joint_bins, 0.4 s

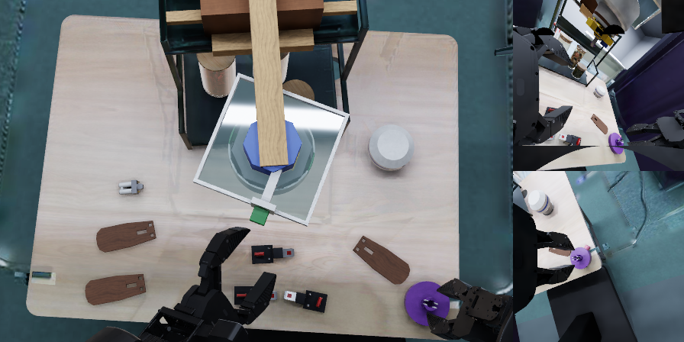R joints -10 -78 54 -142 134 -65 7, 177 -263 89, 12 16 -98, -92 39 -5, 39. L joints 32 50 -38 -129 -27 18 13, 254 51 149, 76 -50 -40, -63 -45 -64, 101. Camera 167 53 1206, 20 1 -98, 6 -100 0

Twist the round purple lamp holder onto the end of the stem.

128 128 128 128 128 128 128 95 128 129 140 137 173 104 112 238
